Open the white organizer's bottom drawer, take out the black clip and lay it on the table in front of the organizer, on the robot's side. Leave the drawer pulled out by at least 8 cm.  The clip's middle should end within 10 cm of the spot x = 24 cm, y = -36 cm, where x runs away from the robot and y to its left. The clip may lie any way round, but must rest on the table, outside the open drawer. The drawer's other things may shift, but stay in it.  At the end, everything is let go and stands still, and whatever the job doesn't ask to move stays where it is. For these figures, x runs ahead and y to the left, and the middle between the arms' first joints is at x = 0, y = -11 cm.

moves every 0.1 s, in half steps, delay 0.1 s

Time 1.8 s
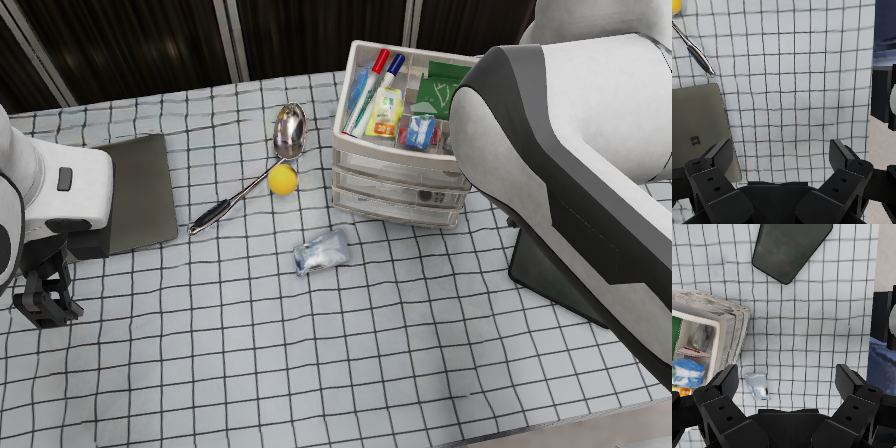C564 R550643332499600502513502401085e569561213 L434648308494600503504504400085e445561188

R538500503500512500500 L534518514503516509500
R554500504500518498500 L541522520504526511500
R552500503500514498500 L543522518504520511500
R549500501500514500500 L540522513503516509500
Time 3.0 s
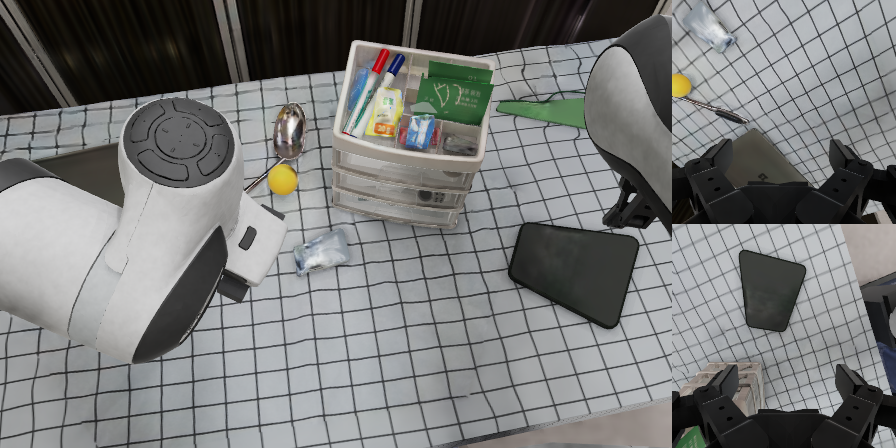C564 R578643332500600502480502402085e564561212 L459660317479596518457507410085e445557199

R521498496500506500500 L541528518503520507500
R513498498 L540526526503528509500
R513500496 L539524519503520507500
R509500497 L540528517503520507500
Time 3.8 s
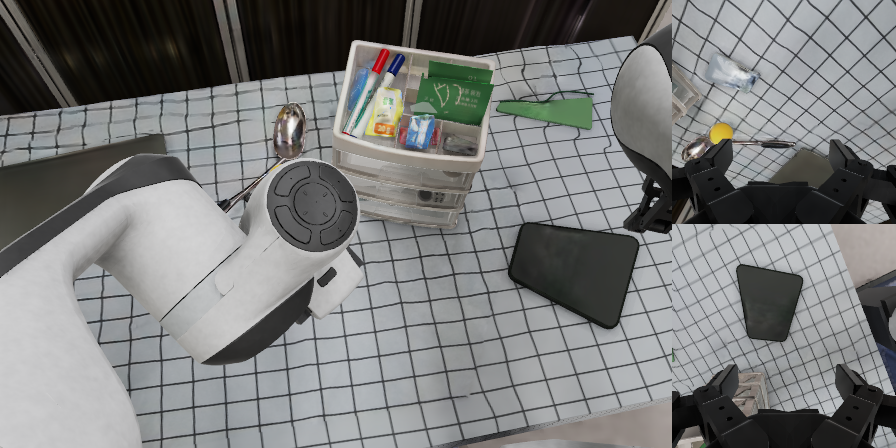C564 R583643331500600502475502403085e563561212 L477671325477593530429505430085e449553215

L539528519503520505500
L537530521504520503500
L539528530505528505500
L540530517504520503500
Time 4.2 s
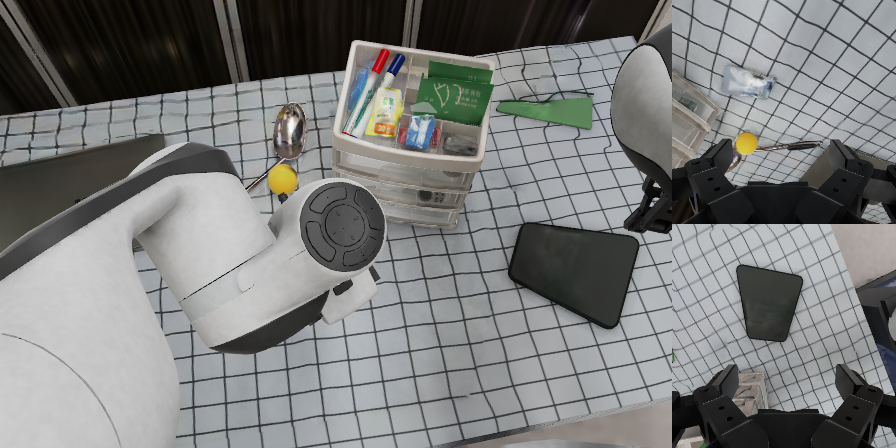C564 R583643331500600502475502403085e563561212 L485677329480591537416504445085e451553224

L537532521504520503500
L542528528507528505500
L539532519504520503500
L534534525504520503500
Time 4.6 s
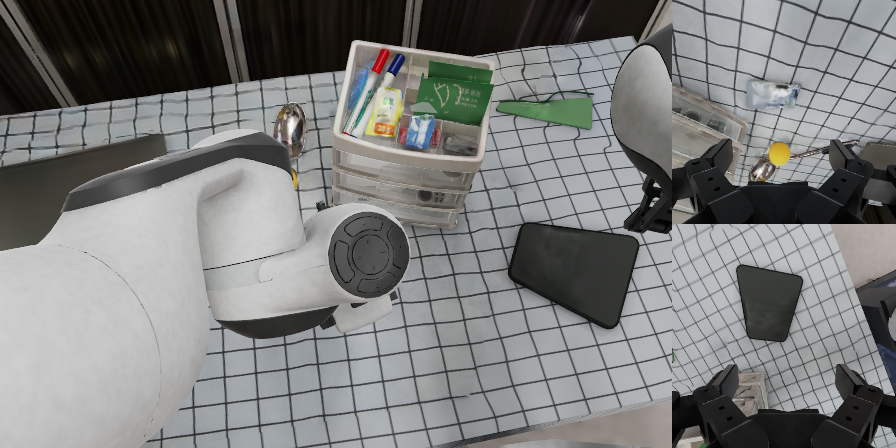C564 R583643331500600502475502403085e563561212 L496685333485589543407502462085e451555239

L539530530508528503500
L538532517506520501500
L535536521504520501500
L539532530508528503500
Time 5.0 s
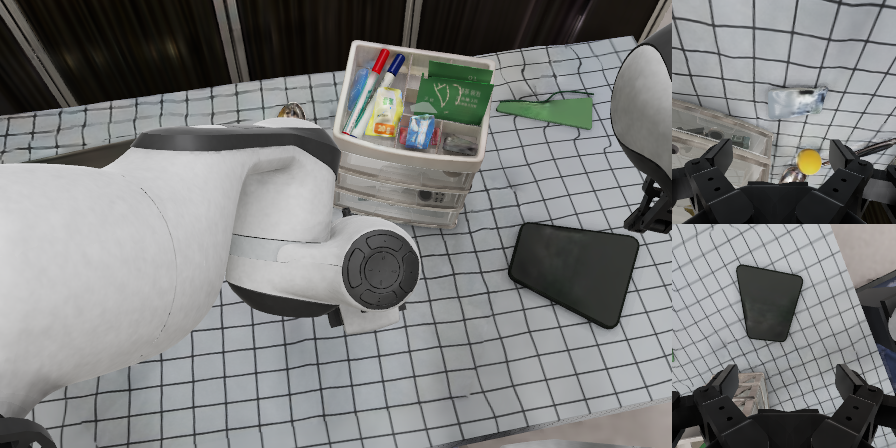C564 R583643331500600502475502403085e563561212 L502690337490587548403501478085e449557251

L536532523506520501500
L534538525504520501500
L540534528508528501500
L535532521506520499500
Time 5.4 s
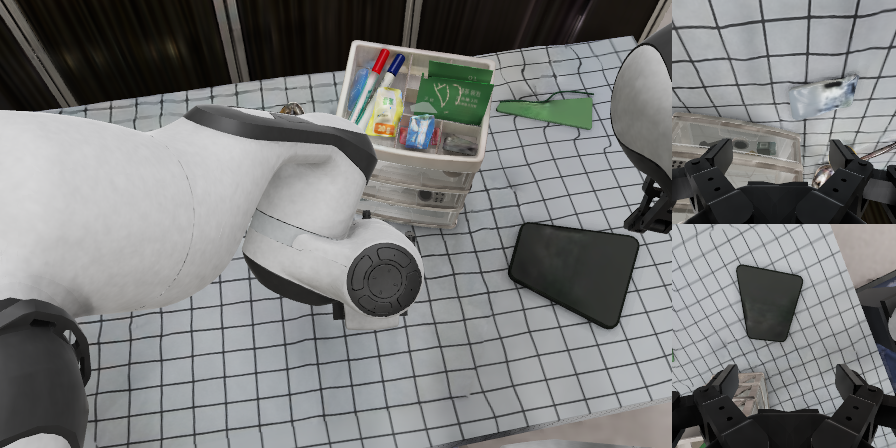C564 R583643331500600502475502403085e563561212 L510697341498585553400500496085e449562262

L527534519506516499500
L525522521508520499500
L529528518506518499500
L520528514502512498500
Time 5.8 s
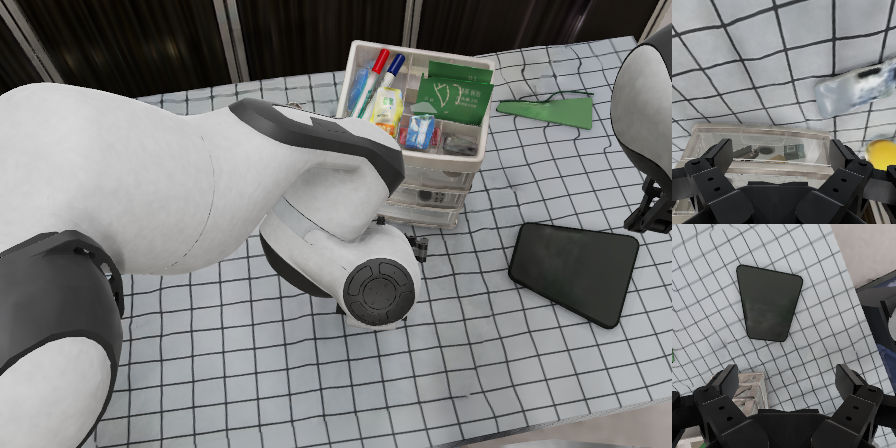C564 R583643331500600502475502403085e563561212 L516703345506582557401500511085e449568271

L516516515502506498500
L512512510502504500500
L511514506
L511514508502502500500
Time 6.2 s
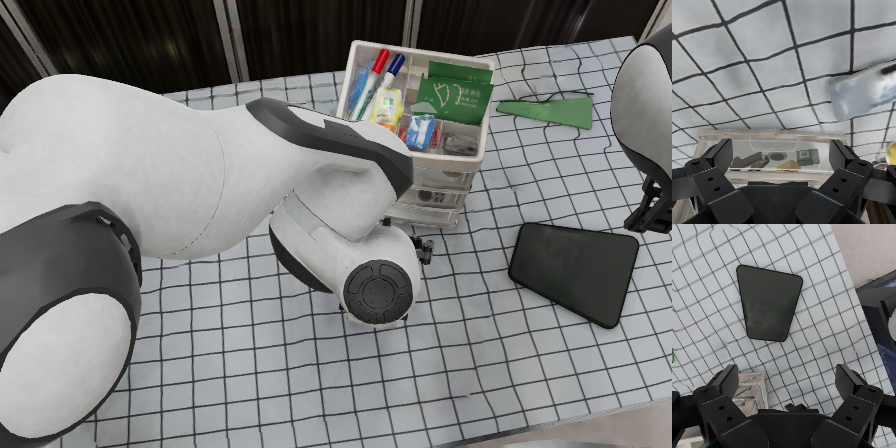C564 R583643331500600502475502403085e563561212 L519706347509582557401500516085e450571276

L508512510
L508512510500502498500
L509512506500504500500
L507508505
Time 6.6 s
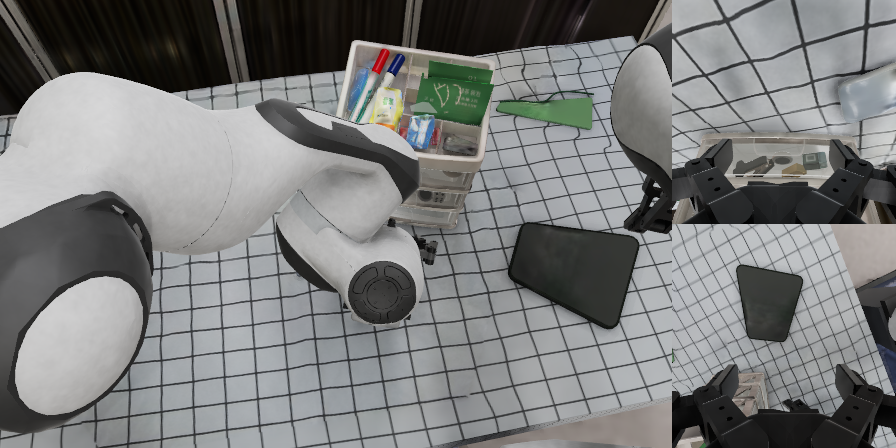C564 R583643331500600502475502403085e563561212 L521709348511581558402500519085e450574279

L502504502
hold
hold
hold
L502516513500500500460
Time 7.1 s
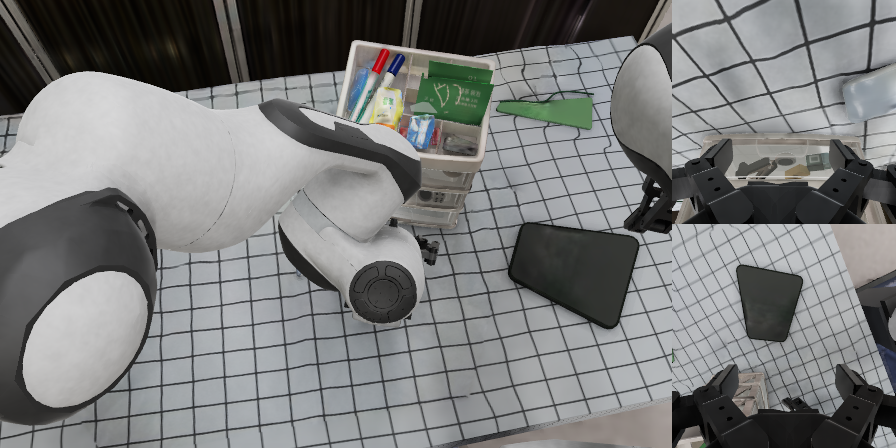C564 R583643331500600502475502403085e563561212 L522709349511581558402500519085e450575280

L506530525500500500460
L504528521500500500460
L505522517500500500469
L503514515500500500479
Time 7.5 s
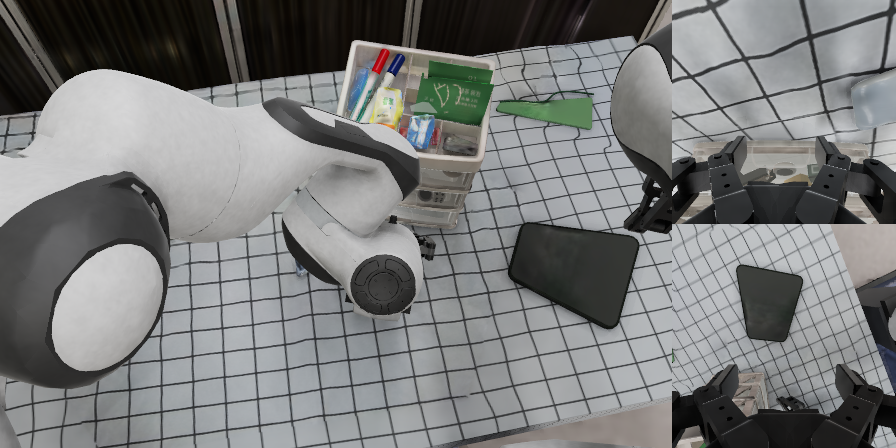C564 R583643331500600502475502403085e563561212 L522714352511581557402500519057e450579284

L505520519500500500488
L502518513
L502508511
L504502513
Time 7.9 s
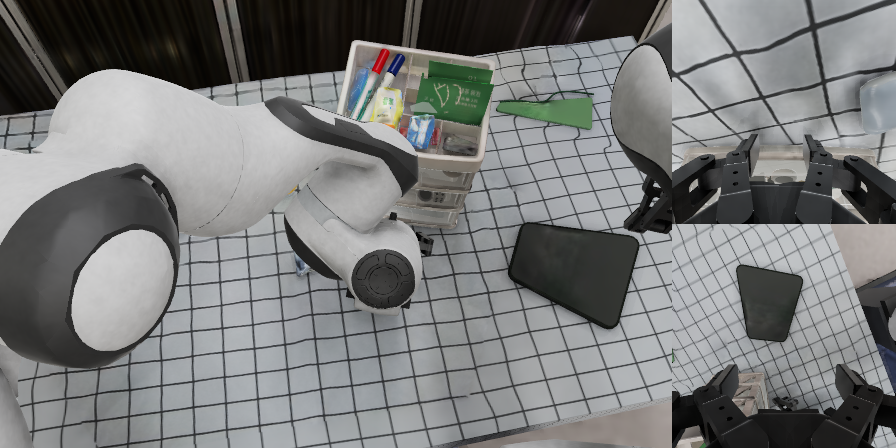C564 R583643331500600502475502403085e563561212 L522717355511581557402500519040e451582287

L504504511
L502506511
L504502511
L502500511
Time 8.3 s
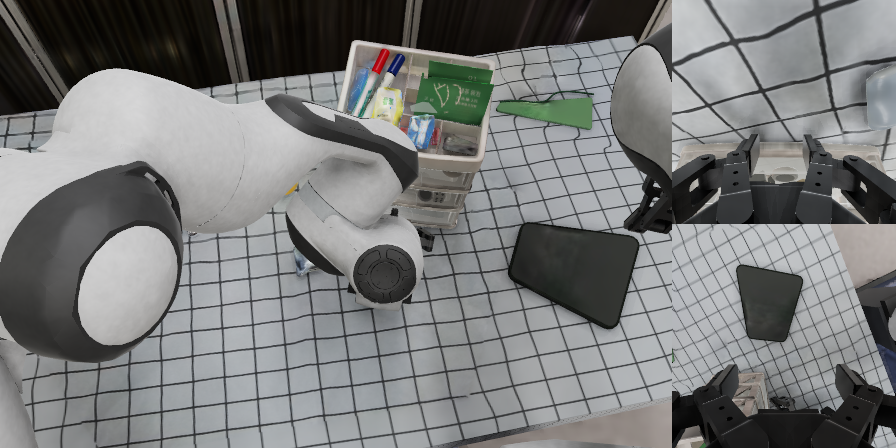C564 R583643331500600502475502403085e563561212 L523717357511581558402500519040e451583287

L503502507
L502504502
hold
hold
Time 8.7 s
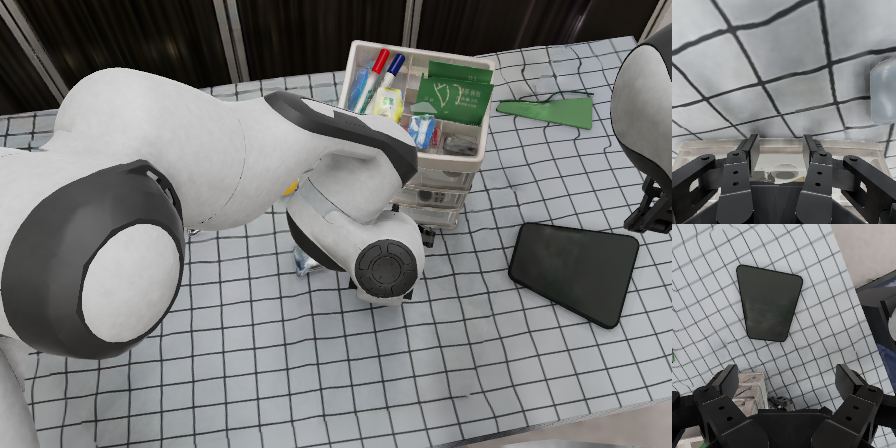C564 R583643331500600502475502403085e563561212 L523717358511581558402500519040e451584288

L500502502500500500511
L500504502500500500511
L502504502500500500507
hold
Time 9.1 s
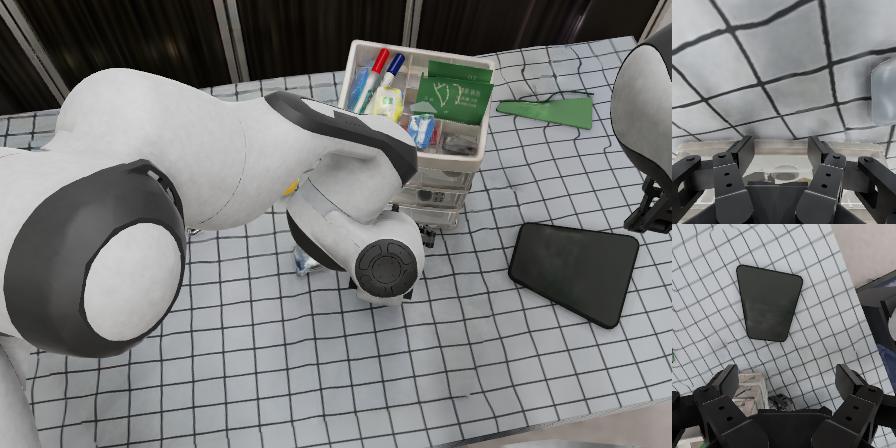C564 R583643331500600502475502403085e563561212 L523718359511581557402500519051e451584288

hold
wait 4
L499498494
L498498489
L495496483
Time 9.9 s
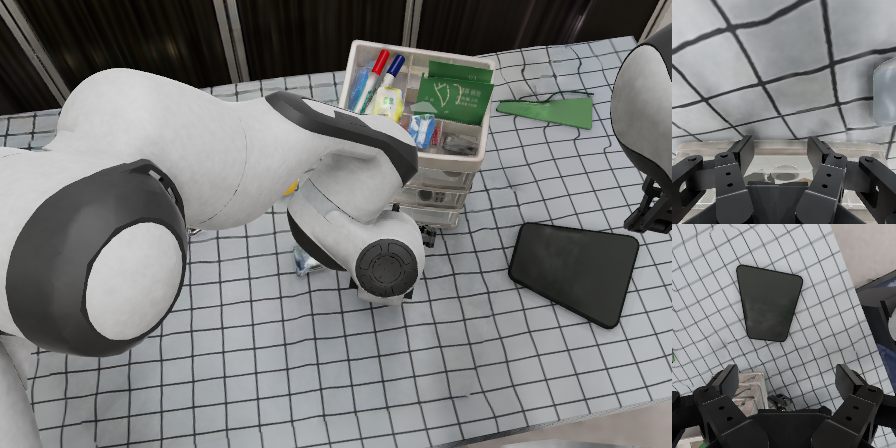C564 R583643331500600502475502403085e563561212 L523718358511581558402500519050e451584288

L495496483
L495494483
L497492483
L498492489
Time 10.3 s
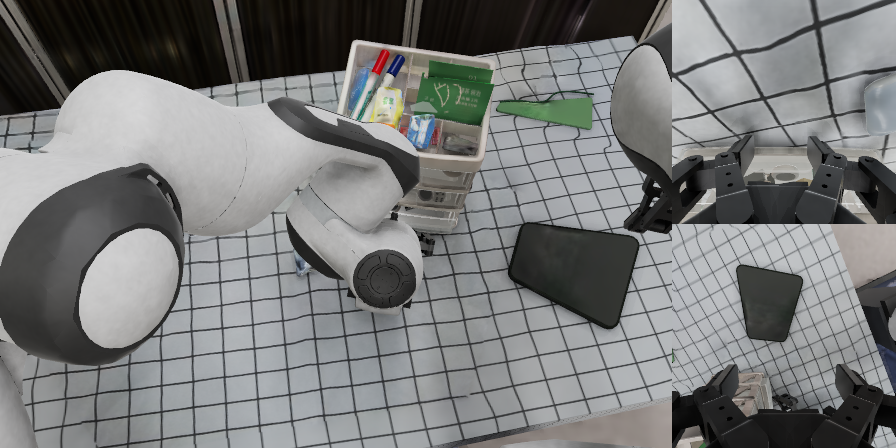C564 R583643331500600502475502403085e563561212 L523718355511581557402500519050e451583287

L497490493
L497490493
L497490491
L498490489
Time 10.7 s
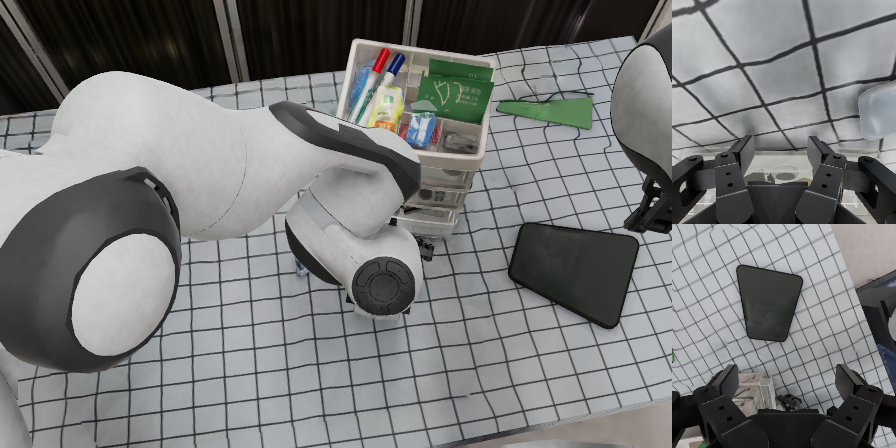C564 R583643331500600502475502403085e563561212 L522717352511581557402499519050e451581286

L498492489
L498494489
L499494496
L500492502
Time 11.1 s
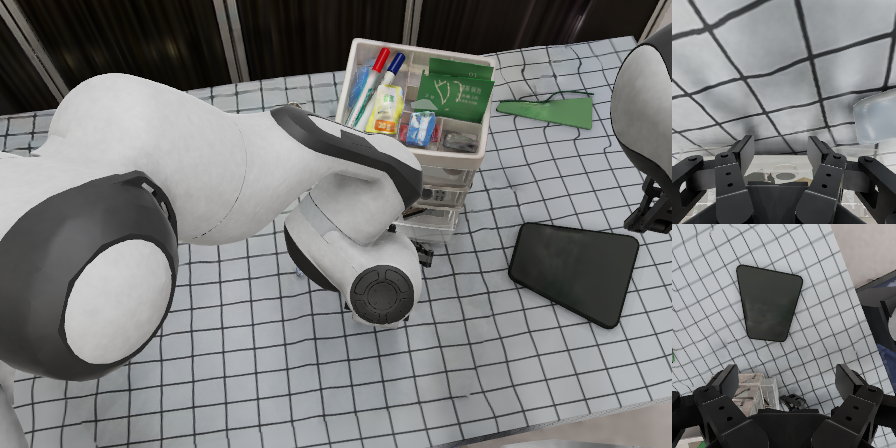C564 R583643331500600502475502403085e563561212 L522717350511581557402499519050e451580285

L501492504
L502492502
L500496502
hold
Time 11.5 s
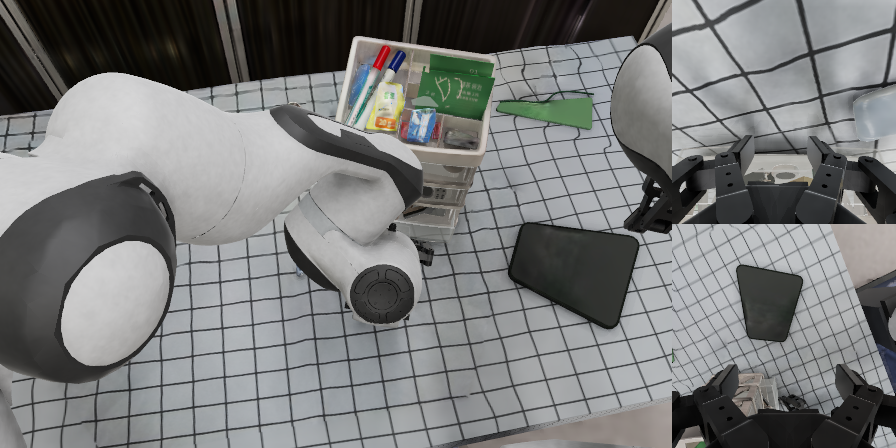C564 R583643331500600502475502403085e563561212 L522716351511581558402499519050e451580284

hold
hold
L499496496
L497494491
L497494485
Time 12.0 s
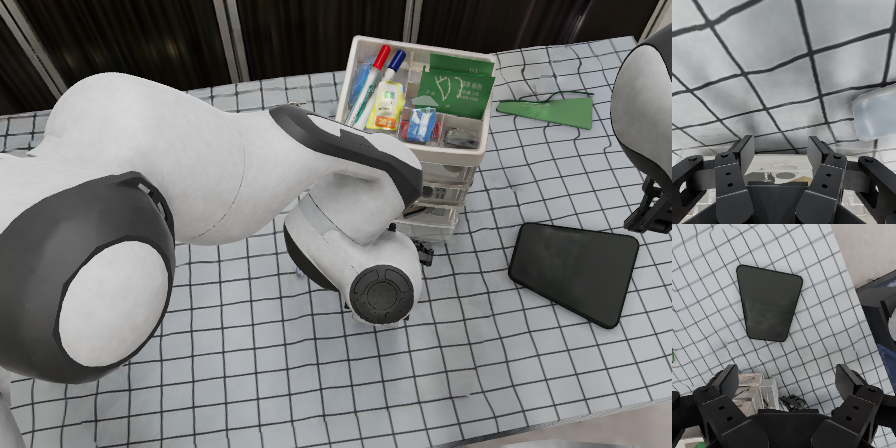C564 R583643331500600502475502403085e563561212 L522716350511581558402499519050e451579284

L497498483
L497500483
L497500485
L498498487
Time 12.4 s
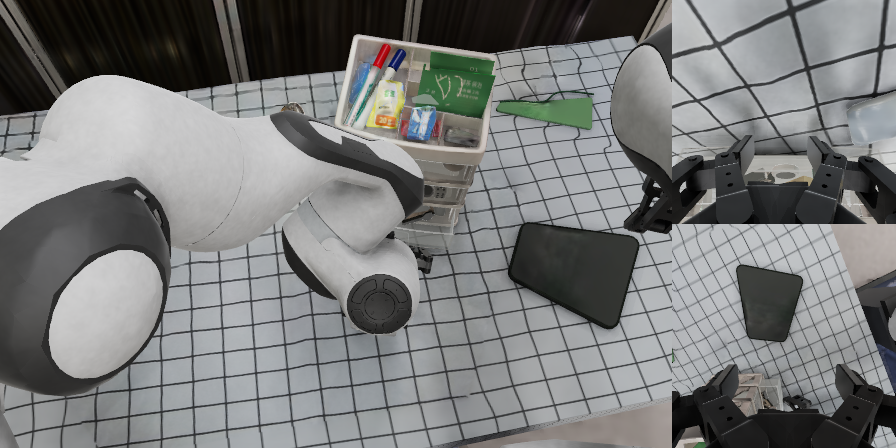C564 R583643331500600502475502403085e563561212 L521715347511581557402500519050e451578283

L498498487
L498498489
L499500494
hold
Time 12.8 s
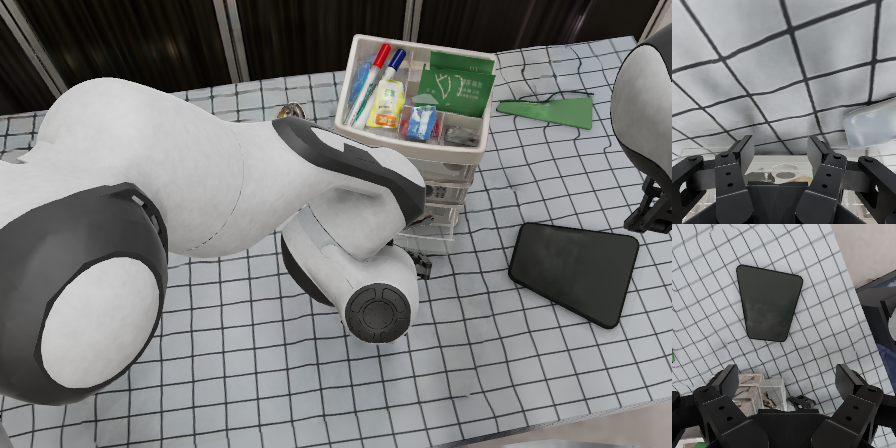C564 R583643331500600502475502403085e563561212 L521715345511581558402499519050e451577282

hold
hold
L499500494
L499500486
L494500475
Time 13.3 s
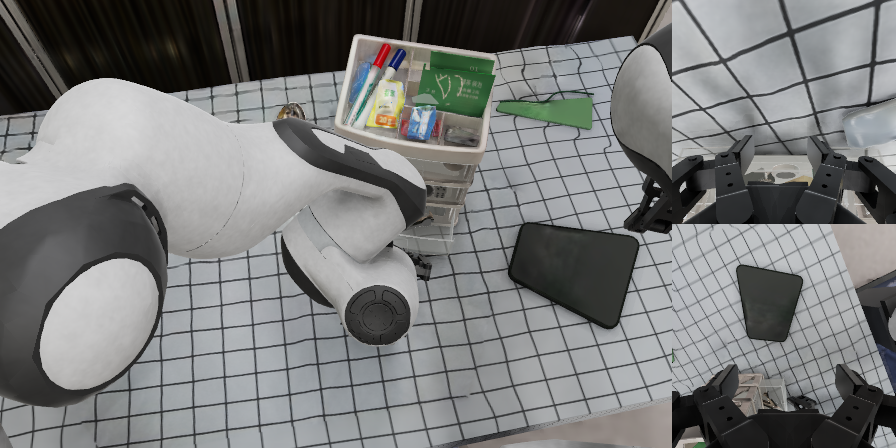C564 R583643331500600502475502403085e563561212 L520715344511581558402499519050e451576281

L494498468
L492498466
L492498466
L492498466
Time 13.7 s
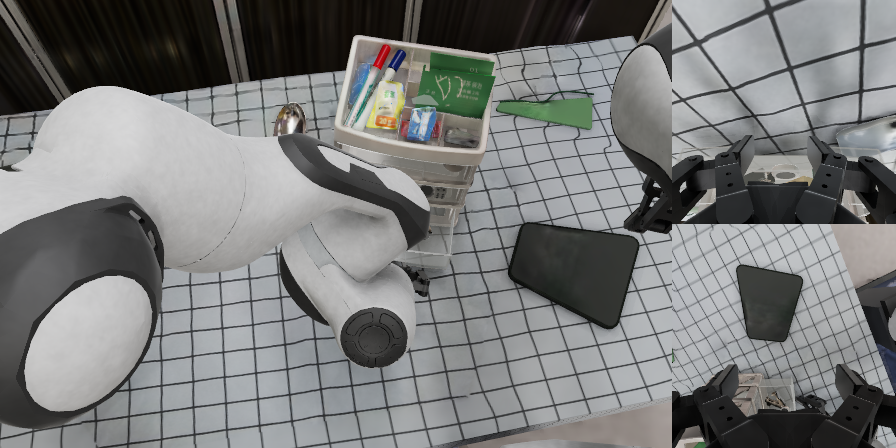C564 R583643331500600502475502403085e563561212 L519715338511581558402500519050e451574279

L494498468
L495500481
L497500485
L497502485
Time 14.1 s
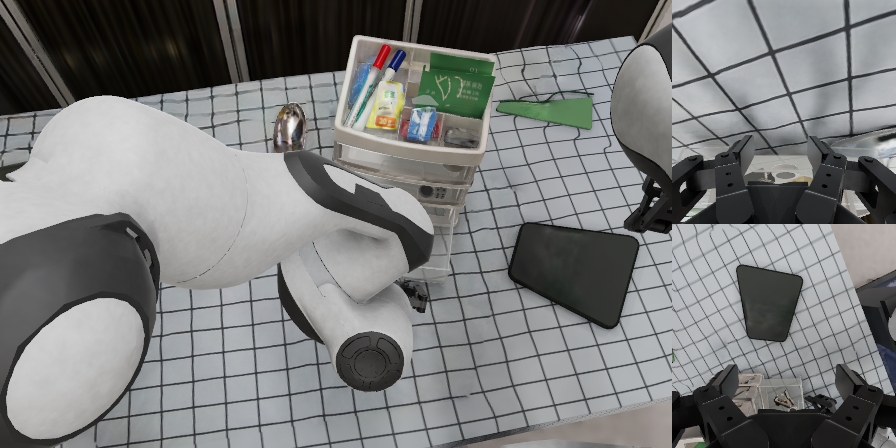C564 R583643331500600502475502403085e563561212 L518715332511581558402500519050e451572276

L495500481
L498500489
L499502494
L497506491
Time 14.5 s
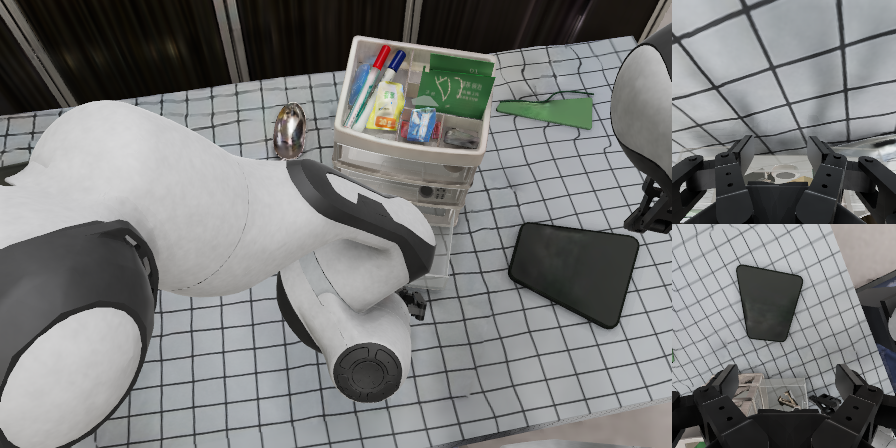C564 R583643331500600502475502403085e563561212 L518715330511581558402500519050e452571276

L497506491
L499508494
L500510498
L500510498
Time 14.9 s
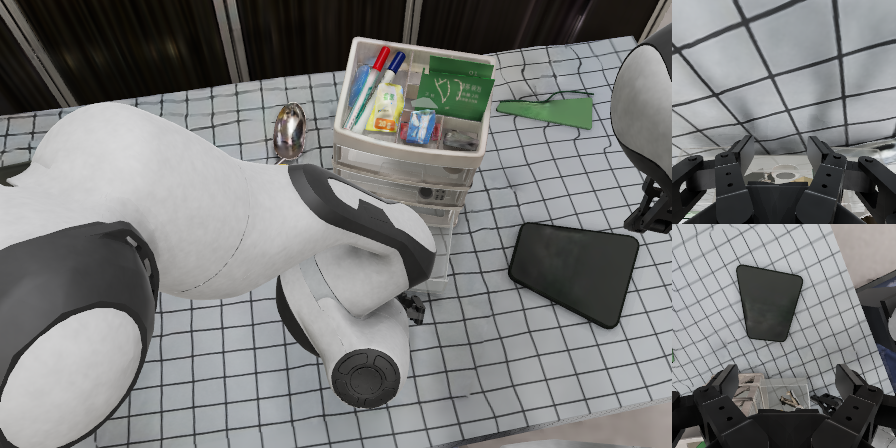C564 R583643331500600502475502403085e563561212 L517716328511581558402499519050e452572276

L502506500
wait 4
L500502500
L500504500
L498502500500500500491
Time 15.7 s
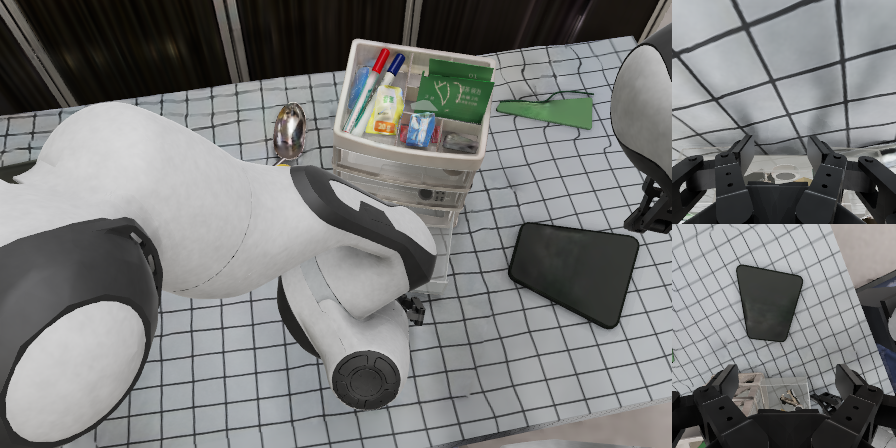C564 R583643331500600502475502403085e563561212 L517717328511581558402500519050e452572276

L498500498500500500491
L497486491500502500494
L495476483
L495448481493508503514
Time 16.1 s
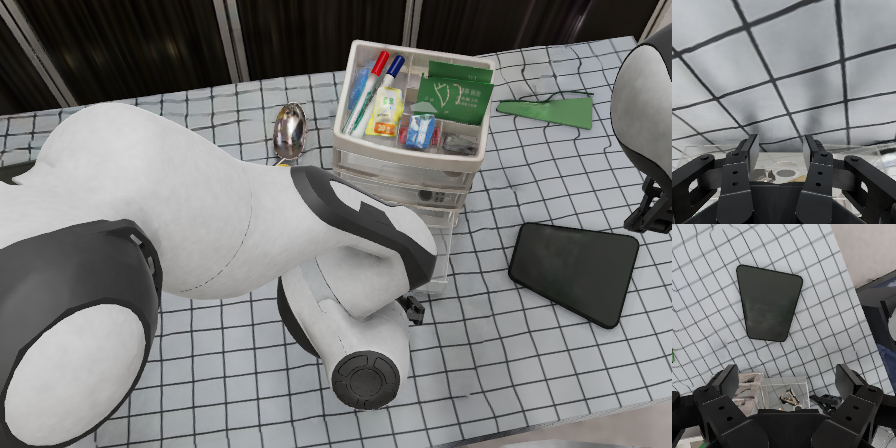C564 R583643331500600502475502403085e563561212 L517715327512581558402500520041e452570273

L495428485488512508514
L497428495486522512511
L498446498486528512500
L504474499484530509500
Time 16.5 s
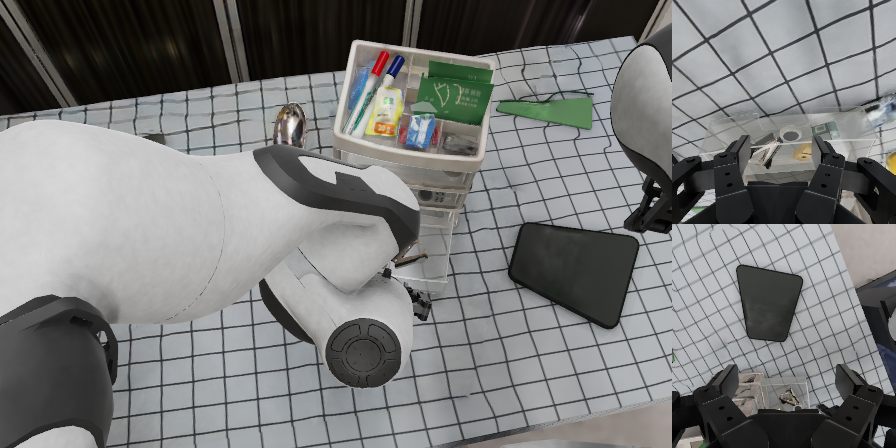C564 R583643331500600502475502403085e563561212 L518702326514585551406496533055e451563263

L506478509486532508500
L511484516489532506500
L515490519489532506500
L520498522489534506500
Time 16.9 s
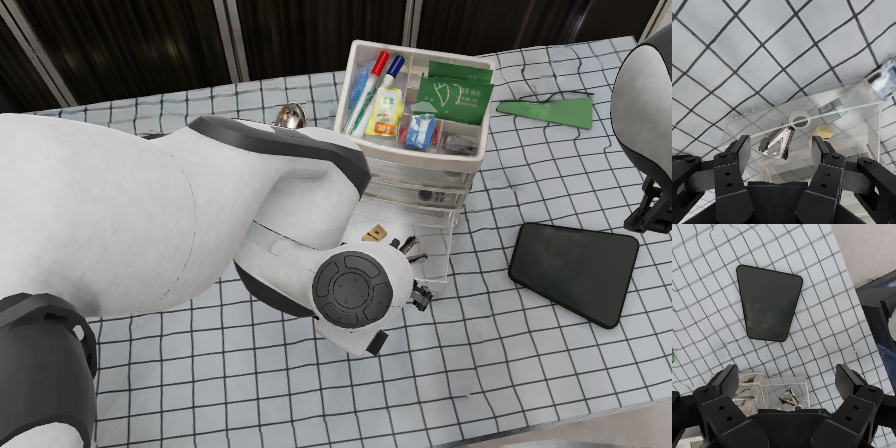C564 R583643331500600502475502403085e563561212 L520697328520590539416494554055e449562262

L524502525489536506500
L527502531491536506500
L526502533491534506500
L519504518493520503500
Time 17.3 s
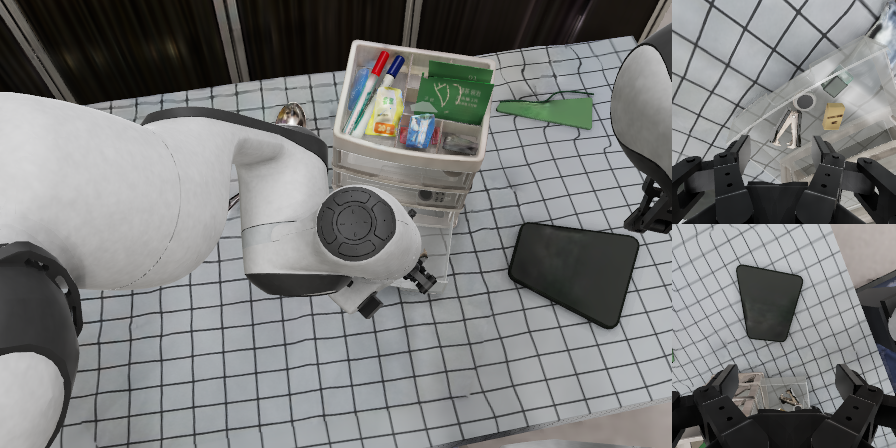C564 R583643331500600502475502403085e563561212 L525697334524593528433495574055e445565268

L514504513496516501500
L514504511497518504500
L517502519495516503500
L511506516496512501500
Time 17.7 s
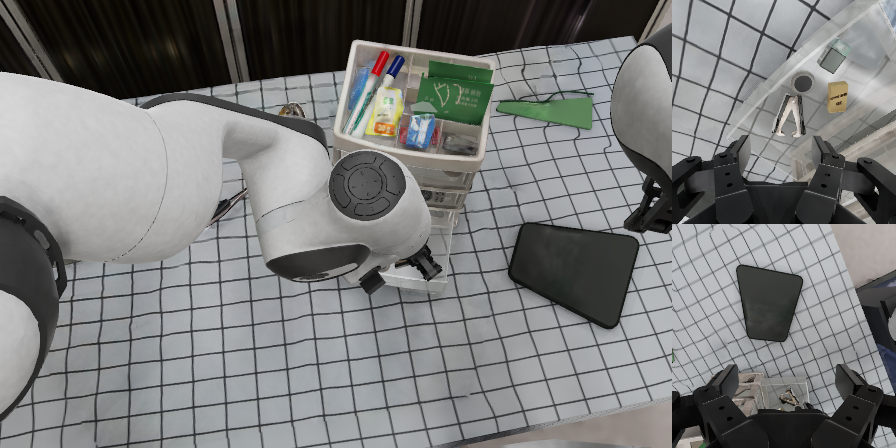C564 R583643331500600502475502403085e563561212 L529697339525594522445495583055e440570275

L505504505498506500500
L504502503498506502500
L507500505498508502500
L508502510496510501500
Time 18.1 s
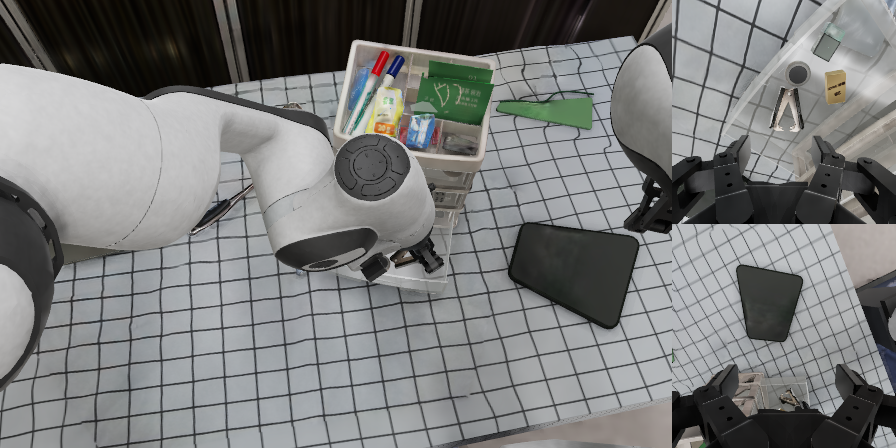C564 R583643331500600502475502403085e563561212 L530697340526595520449496586055e438572278

L508506512498510500500
L507504507498508502500
L506502503
hold
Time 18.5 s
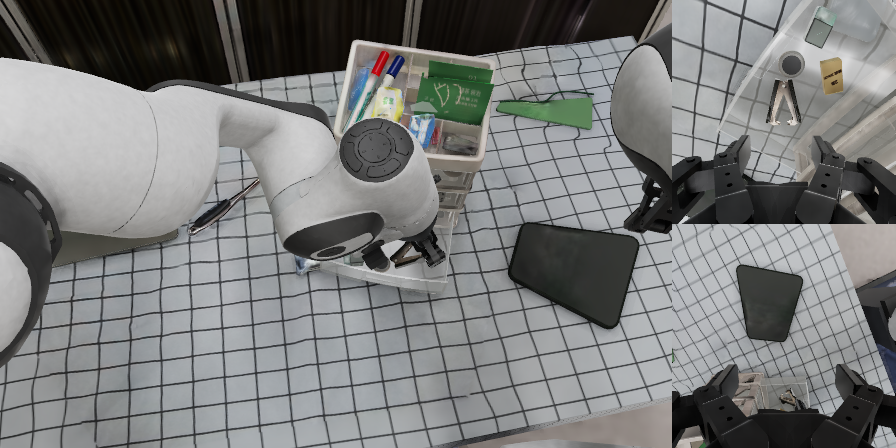C564 R583643331500600502475502403085e563561212 L532698343526595517454497589055e437575281

hold
L498502498
L498502498
hold
hold
